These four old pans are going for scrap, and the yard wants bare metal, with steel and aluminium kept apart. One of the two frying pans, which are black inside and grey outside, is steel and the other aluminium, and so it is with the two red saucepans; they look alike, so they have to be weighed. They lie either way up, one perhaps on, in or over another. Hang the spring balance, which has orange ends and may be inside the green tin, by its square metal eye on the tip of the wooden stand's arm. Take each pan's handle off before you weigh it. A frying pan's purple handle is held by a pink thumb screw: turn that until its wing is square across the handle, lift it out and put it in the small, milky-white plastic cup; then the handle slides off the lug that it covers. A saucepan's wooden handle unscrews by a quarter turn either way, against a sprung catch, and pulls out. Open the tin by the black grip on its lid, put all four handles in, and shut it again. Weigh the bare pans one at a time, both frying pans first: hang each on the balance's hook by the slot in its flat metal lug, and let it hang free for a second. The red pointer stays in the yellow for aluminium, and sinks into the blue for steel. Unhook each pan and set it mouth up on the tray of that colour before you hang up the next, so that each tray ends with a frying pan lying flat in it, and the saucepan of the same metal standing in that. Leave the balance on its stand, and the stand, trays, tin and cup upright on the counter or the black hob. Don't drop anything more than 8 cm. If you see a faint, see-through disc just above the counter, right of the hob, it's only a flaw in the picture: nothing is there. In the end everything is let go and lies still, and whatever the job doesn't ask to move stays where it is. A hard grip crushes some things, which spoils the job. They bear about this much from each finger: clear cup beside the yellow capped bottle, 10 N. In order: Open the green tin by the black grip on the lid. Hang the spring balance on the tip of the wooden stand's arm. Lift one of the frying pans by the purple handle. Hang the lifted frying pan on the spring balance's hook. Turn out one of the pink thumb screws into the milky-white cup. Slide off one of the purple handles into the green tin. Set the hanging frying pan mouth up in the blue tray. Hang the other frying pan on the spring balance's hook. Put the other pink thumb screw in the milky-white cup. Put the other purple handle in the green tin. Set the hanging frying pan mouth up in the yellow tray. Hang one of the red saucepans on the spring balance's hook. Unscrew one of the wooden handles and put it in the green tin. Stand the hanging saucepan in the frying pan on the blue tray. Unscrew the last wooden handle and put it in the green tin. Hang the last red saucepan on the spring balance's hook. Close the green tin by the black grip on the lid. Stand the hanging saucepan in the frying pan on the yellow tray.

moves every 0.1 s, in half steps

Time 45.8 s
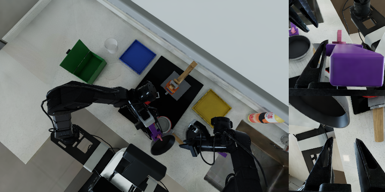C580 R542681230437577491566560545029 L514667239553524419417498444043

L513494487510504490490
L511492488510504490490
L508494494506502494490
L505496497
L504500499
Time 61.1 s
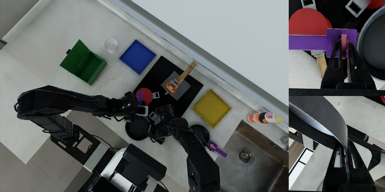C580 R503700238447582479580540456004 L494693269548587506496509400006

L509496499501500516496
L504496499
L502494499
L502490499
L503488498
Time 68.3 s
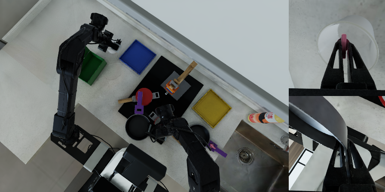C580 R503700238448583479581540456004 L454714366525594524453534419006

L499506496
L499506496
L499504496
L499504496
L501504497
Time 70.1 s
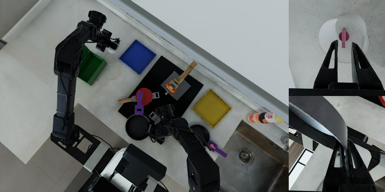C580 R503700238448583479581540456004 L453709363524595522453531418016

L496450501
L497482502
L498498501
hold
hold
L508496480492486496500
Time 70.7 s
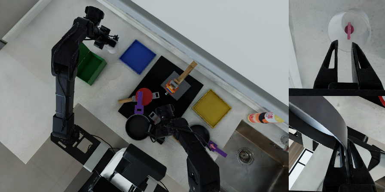C580 R503700238448583479581540456004 L452701363525594524455533417016

L520492458483472492500
L528492445480470492500
L531486445483472492500
L528488445484470494506
L528488445482468495506
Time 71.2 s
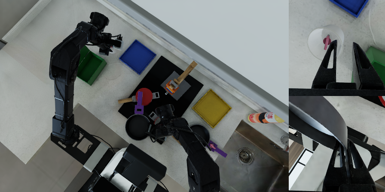C580 R503700238448583479581540456004 L458700351525595516484520403020

L530488444482468495505
L528488445483470497500
L527490443483470497500
L530490444482468498500
L530488444483468500505
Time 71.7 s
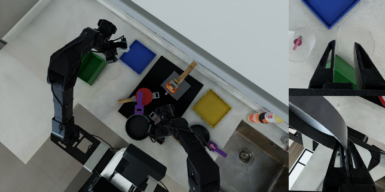C580 R503700238448583479581540456004 L465697338525597508516504401024

L530488444486470500505
L528488442486470500505
L527488440484468501500
L527488440484468501500
L528488442484468501500
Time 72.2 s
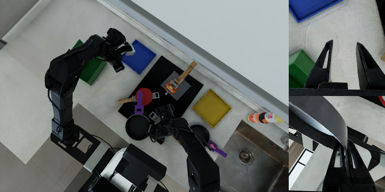C580 R503700238448583479581540456004 L471695326523597502543492410030

L528488442485468503500
L528488442488470503500
L528488442488470503506
L527488440488468503506
L527488440489468505506
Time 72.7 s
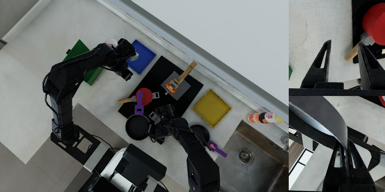C580 R503700238448583479581540456004 L478692312520598497570484431035

L529488439487468506500
L530488441489468505500
L530488441489468505500
L530486441491468504505
L531486443492468506505
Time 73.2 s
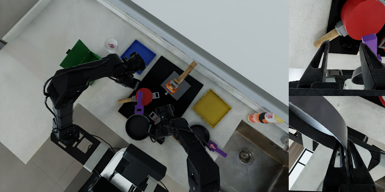C580 R503700238448583479581540456004 L485690296515599492591483463041

L529486447493472504505
L527488455495478503500
L521490464496480505500
L513494479498490501500
L510496483498494501500
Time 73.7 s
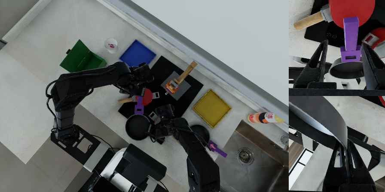C580 R503700238448583479581540456004 L490687287514599491597485481044

L510496483498490501500
L511496481498490501500
L509496484499492503500
L507496486499492503500
L510496486498492501500
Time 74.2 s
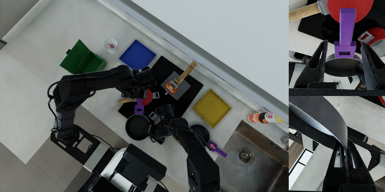C580 R503700238448583479581540456004 L492686283513599491599487489044

L510496486498492501500
L508496490
L504498495
hold
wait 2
L503518493504498499500
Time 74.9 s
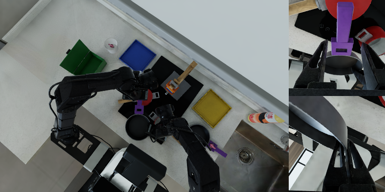C580 R503700238448583479581540456004 L493686281513599491599487493044

L503532491509498499500
L497536485506502501500
L498532489
L499526496
L502520499
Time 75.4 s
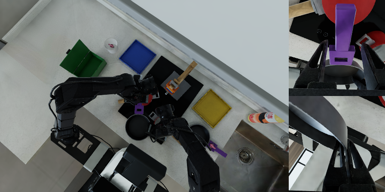C580 R503700238448583479581540456004 L494693279513599494599486493044

L499520498
L499518498
L499518498
L500514500
L500512500
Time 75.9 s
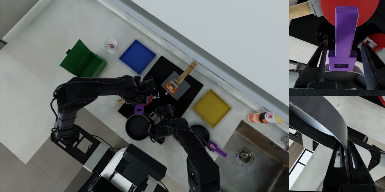C580 R503700238448583479581540456004 L494696279513599494599486493044

L500510500
L500506500500500500460
L498504501500500500460
L498502501500500500472
L498502501500500500480
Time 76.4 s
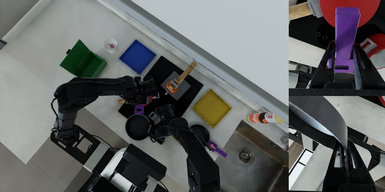C580 R503700238448583479581540456004 L495697279513599495599486493022

L498502501500500500480
L498500501500500500480
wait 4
L498500501503500501490
L499498503506500498490
L501496509507500500490
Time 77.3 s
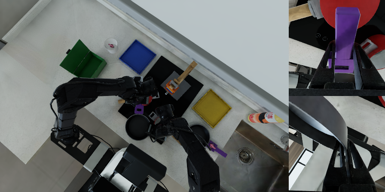C580 R503700238448583479581540456004 L494697279514599496599486493022

L501494516508500502490
L504492524510502500490
L505490528510502500490
L503492529507500500490
L502494525
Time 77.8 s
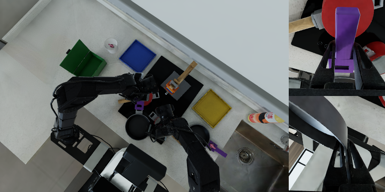C580 R503700238448583480580540456004 L495696284514599502599487490022

L502496521
L502498513
L502498513
L502496513
L503494515
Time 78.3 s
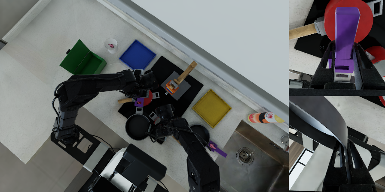C580 R503700238448583480580540456004 L495695288513599503599488490022

L506494515
L504496509
L504498502
L504496499
L504496499
L504498499
L504498499
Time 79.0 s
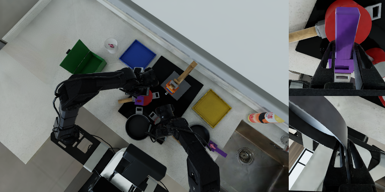C580 R503700238448583480581540456004 L495695290513599503599488491022

L504498499
hold
hold
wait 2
R508500512517502496497 L484498526502502503490
R516498523530502491497 L470498552504506507490
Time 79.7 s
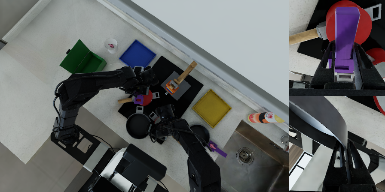C580 R504701240450585486581541458004 L493695293512599504599489488022

R513492515523502494497 L475498546503502505490
R508492512519502497497 L464502536503502508490
R510496515523502494497 L448508533506508513490
R511494517526502492497 L432510542507508514490
R506494508517500496497 L455506523504504509490
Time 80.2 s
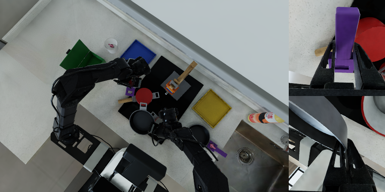C580 R508700245455589503583543464004 L484696302505600507598497481022

R504494509518500498497 L456504525504502509490
R507496514523502494497 L446508531505508514490
R510494518526504492497 L430510543507506517490
R504494509517502496497 L454506524502502511490
R504494509515502497497 L455506523501504509490
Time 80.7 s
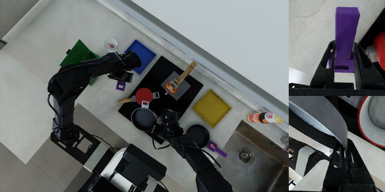C580 R510699248459589519584545469004 L471698310495599510597507476022

R508494516521504495497 L445508530502510513490
R511492519527506494497 L430510540502506518490
R505494511518504495497 L456506525502502511490
R504494509517504496497 L455506523500504510490
R508494516523506494497 L445510530497510514490
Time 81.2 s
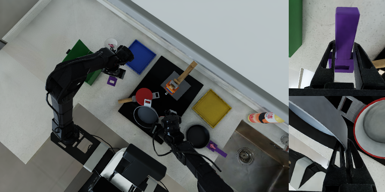C580 R513699252466587536585545472004 L460699317486598512593517468022

R512492521527508494497 L430510540500506517490
R505492511517504496497 L455506523501502512490
R505494511515504497497 L455508523498502511490
R508492519523508494497 L444510528496508515490
R512490521526510492497 L429512538495506518490
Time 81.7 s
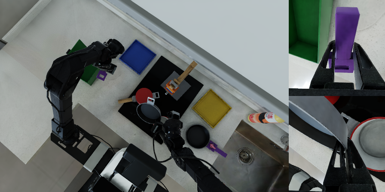C580 R516698256473581552586545475004 L446701324475596511588527461022

R505492511517504496497 L456506525497502509490
R505492511515506497497 L457506526497502509490
R510492518521510495497 L446508531495508513490
R512490521527512494497 L432508542494506516490
R506494513518506498497 L455506523495502511490
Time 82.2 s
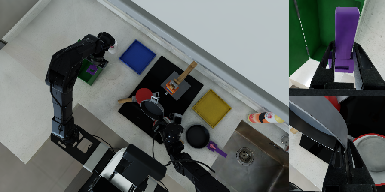C580 R519696260481572566586545475004 L434703332466594508583534455022

R503496512515506497497 L458512524497500509490
R510496518521512495497 L450520529493506512490
R512494521524514496497 L440520536495504513490
R511496519524514496497 L460534522496500508490
R511496519523514494497 L480542513
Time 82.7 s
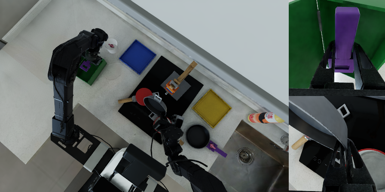C580 R522695265491560579585546474004 L424708338460591506579538451022

R510496518521512495497 L490540507
R504496509513508498497 L493532500
R503496508512508499497 L494538499
R504494509513508498497 L494540499
R504494509512506499497 L495540496
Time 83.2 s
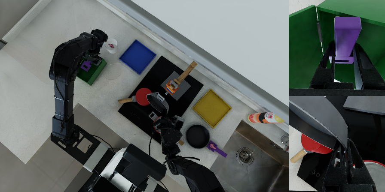C580 R524695268499551586584547473004 L422712340459591508579539453022

R503496508509506499497 L494536494
R506494508511506498497 L496538493494502502490
R503494508512506499497 L496540493494502502490
R504496507510506500497 L494544492491500501490
R503496505507506500497 L492542488491500501490
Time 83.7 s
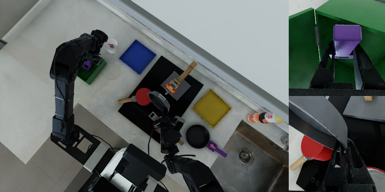C580 R526694269503545589583548473004 L422714342459591510579540453022

R501496502 L494538487491502501490
R498496501 L494534485491502501490
R498496501 L494532485489500502490
R498496501 L493532483489500502490
R498494501 L493532483489500502490
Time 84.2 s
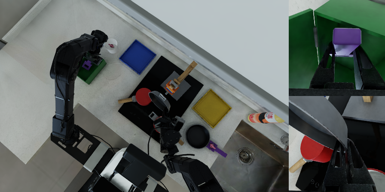C580 R526694270504544590583548472004 L422715342460591510579540453022

R498496501 L494532485489500502490
L494532485489500502490
L493532483489500502490
L493532483489500502490
L493532483489500502490
L494532485489500502490
L493532483489500502490
L493532483489500502490
L494532485491500501514
L494532485491500501510
L493530483489500502507
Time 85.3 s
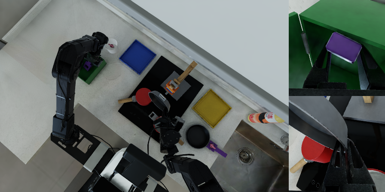C580 R526694270504544590583548472004 L422719341459591507579539452031

L497508492
hold
hold
L503474498
L508448494
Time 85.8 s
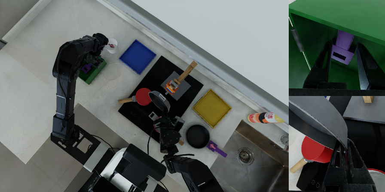C580 R526694270504544590583548472004 L421718338458591503578538450031

L513432498
L516430502
L513434498
L513434498
L508458502
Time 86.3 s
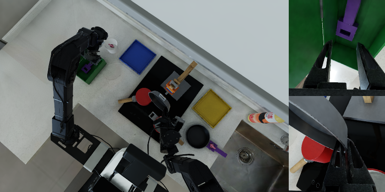C580 R526694270504544590583548472004 L424702337459591504578538450031

L505484504
L501496502
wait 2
R506502506
R513504513503500501497
R517508518
